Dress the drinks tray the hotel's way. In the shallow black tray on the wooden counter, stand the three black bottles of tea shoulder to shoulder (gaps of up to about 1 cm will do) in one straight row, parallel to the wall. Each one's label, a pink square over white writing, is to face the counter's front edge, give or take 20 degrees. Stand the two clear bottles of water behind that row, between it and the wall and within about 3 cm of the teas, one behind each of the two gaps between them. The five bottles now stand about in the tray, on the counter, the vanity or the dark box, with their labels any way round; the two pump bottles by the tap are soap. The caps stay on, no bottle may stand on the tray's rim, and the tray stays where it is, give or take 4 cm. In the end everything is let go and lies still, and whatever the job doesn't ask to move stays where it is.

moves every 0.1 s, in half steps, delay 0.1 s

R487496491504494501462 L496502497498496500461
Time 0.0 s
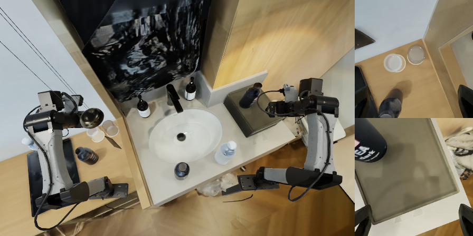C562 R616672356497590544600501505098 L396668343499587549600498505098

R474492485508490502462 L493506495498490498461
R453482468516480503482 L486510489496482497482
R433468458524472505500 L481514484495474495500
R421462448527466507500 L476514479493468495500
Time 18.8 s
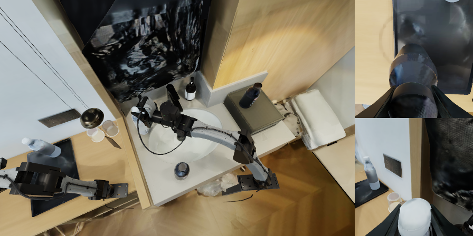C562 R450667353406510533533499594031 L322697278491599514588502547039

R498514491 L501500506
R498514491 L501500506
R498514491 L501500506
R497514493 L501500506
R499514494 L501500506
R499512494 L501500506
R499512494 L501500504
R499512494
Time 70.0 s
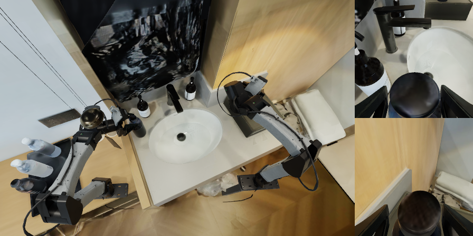C562 R593659381566523572574499432060 L450681349580538545549500413059

R503502493
R503502493
R503502494
R501502496
hold
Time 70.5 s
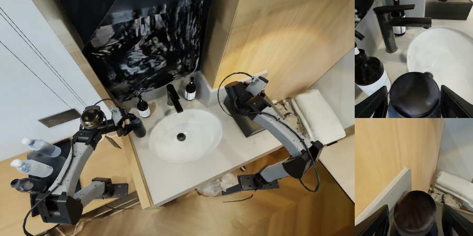C562 R594659380566523572574499433060 L450681349580538545549500413059

hold
hold
R503492496504502501460 L502488500504500499460
R507480495508504502460 L502480498509502498460
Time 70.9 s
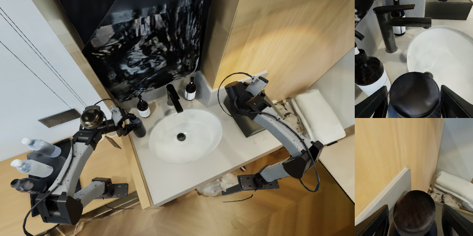C562 R594659380566523572574499433050 L450681349580538545549500413053

R507480495508504502461 L502480498507502497460
R505482495506504499463 L502484500506502499460
R507482495506504499464 L502484500506502499460
R507482495506502499464 L502484500507502497460
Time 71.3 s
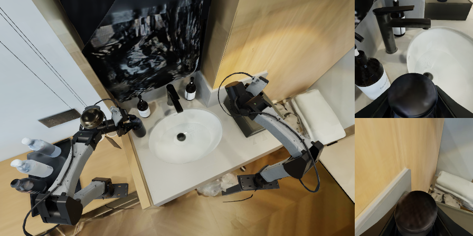C562 R594658380566523572574500433037 L450681349581538545549500413043

R505482495506502499490 L502484500507502497490
R507484495 L502484500
R507484497504504499490 L502484500
R507486497505504497490 L502484498
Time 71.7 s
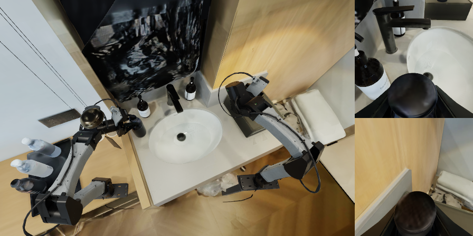C562 R594658380565523572574501433036 L450681349581538545549500413042

R507484497505504497490 L502484500
R507486497503504496490 L502484500
R507484497505504497490 L502484498
R507484497505504497490 L502484500
R507486497505504497490 L502484500
R505466497508504502490 L502470502509502498490
R503446496513502507490 L504456503513502498490
R482418497513494507490 L499426504515500497490
R460392496513486507490 L497400506517500497490
R440388492517480505490 L489380502522496494490
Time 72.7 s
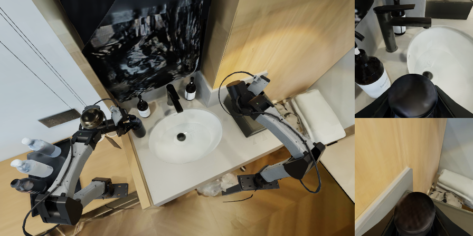C562 R593655380562526574576501435035 L450680348579540546550499414042

R420402491517474505490 L482368499528494491490
R418426490514472503490 L478374490527492489490
R417430488512470502490 L462382484525486489490
R417430486512470502490 L453384481525480489490
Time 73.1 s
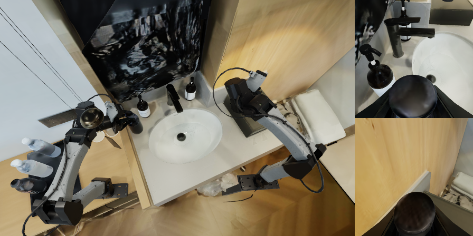C562 R580647379548526584586504449035 L447670349577538551554502416039

R421430485512472502490 L451390480523480488490
R421430487513470505490 L445406477520480490490
R420432484513468505490 L438420474518480491490
R423434485511470504490 L443432470518482493490
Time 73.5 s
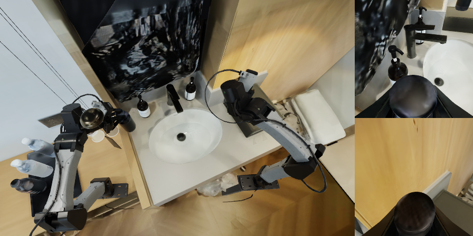C562 R567642377532526591594504466035 L437663348569536563567502426039

R422432483511468504490 L449444468517486495490
R418428484513468507490 L454458465517488495490
R423432485513470509490 L460470466515492497490
R420432482513466509490 L458480465515490499490
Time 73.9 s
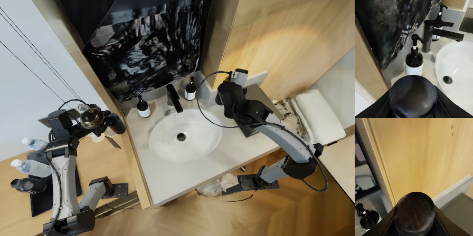C562 R554639375514526596599504484035 L425663345558537573578499438038

R416432482512464511490 L456492465513490498490
R422430481512466511490 L459490468514490501490
R417430478514464511490 L461486468516490501490
R413428477514462513490 L461484468516490501490
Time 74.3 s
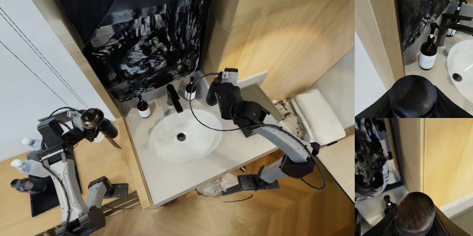C562 R542636373497525597600504502035 L414666341547539579586498450038

R421428476514466513490 L467482471516492501490
R418428474514462513490 L467482473518492503490
R414426471515460515490 L465484473518490503490
R420426472515464515490 L470484474518492503490
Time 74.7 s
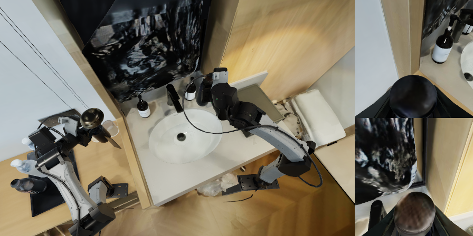C562 R529634371479524595598503520035 L404669337535540585593497463038

R417426467515460515490 L468484475520492504490
R413424467515458515490 L464484475520490504490
R421422466515462517490 L470482478520492504490
R416422463515460517490 L468484477518492503490
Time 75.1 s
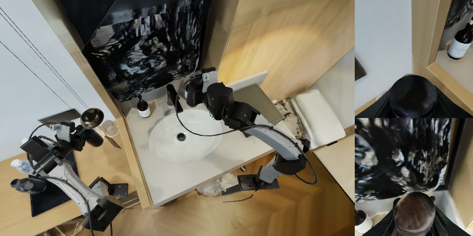C562 R517633368462523590592503538035 L394673333522541589597498477038

R412422460517456520490 L464488477518490503490
R422422462517460520490 L467486481518492503490
R419428458515456517490 L463488479520492504490
R415430457517454518490 L456492475518488500490
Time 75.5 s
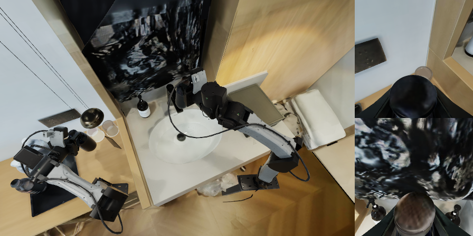C562 R505632365446522582584503554034 L385675328509542590600499490038

R425428459517458520490 L461490480520492502490
R421436456517456520490 L461488478520490504490
R417442453515454519490 L460486474521488506490
R425438455517458520490 L468482475521490506490
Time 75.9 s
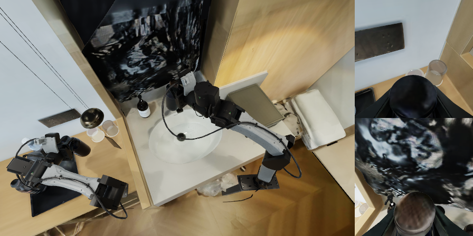C562 R493634363433521571573502569034 L375680323498543590600496504038

R425446455515456519490 L467482473521490508490
R423450454515454519490 L463482470523488507490
R429448456517456520490 L461482472523488509490
R429456458517456520490 L461482470522488510490
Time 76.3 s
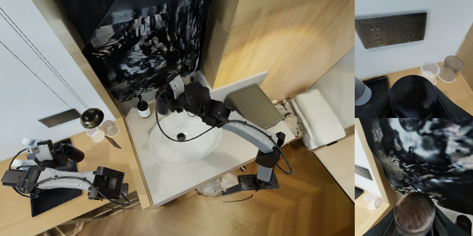C562 R481640360421522557558502581034 L367684315486543589598496517038

R431460458517456520490 L461480468522488510490
R434460461515456519490 L461478468522488510490
R435468459515456519490 L459476468522488512490
R435466459516454521490 L460474466522486514490
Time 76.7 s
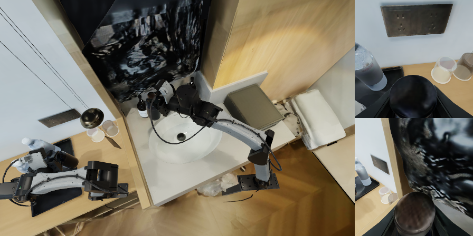C562 R469649357411523541542501591034 L359687308476544587596496529038

R439464459516456521490 L458472463522486514490
R443470460517456520490 L459472461521488516490
R446474463516456521490 L457470461521488516490
R450474464516456523490 L455466461520488520490
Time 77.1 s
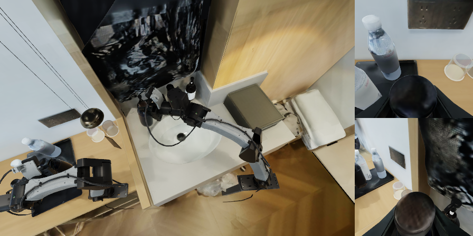C562 R459659353406524523524501597034 L353690299466544583592495540038

R467452469516466523490 L468456477520492522490
R477458473514472521490 L468458475520494522490
R480462478514474521490 L467464469520492520490
R478476479512474521490 L459470459519488520490
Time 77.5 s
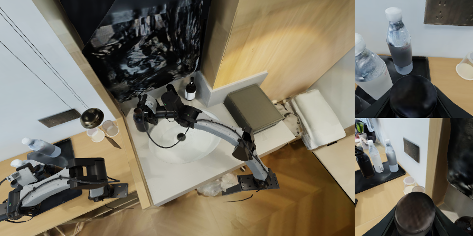C562 R453668350403524509509501600034 L348692293460543581588496546038

R483480482509478516490 L467464471516492521490
R486502487506484511490 L472472484517496520490
R491506492506488509490 L475480491519498518490
R495506495506492509490 L475486491519498516490
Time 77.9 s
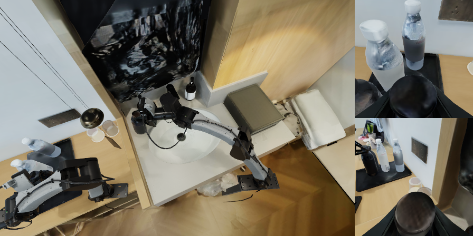C562 R450673348403522502502501600034 L343695287454543578586499551038

R494496497506492509490 L484486497522498510490
R494490499506494509490 L489480502520500510490
R494480501506496511490 L491474502518500510490
R496478501506496509490 L491472502518500510490
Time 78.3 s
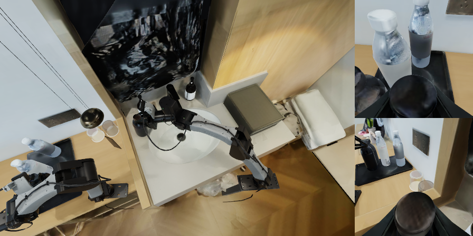C562 R450680348403525501501502600034 L341698285453543577585500552038

R495484503505496507490 L491472502516500511490
R495490503503498507490 L493474503516500511490
R495490503503498507490 L495472505517500509490
R495494505503498505490 L495474503515500509490
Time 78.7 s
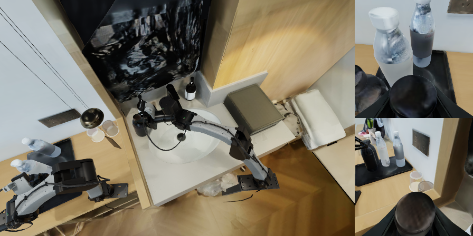C562 R450680348403524501501501600034 L340699285452543577585500553038

R495502505 L493474503513500509490
R495504507502498502490 L493474503513500509490
R495504505 L493472503515500509490
R495502505 L495470505516500511490
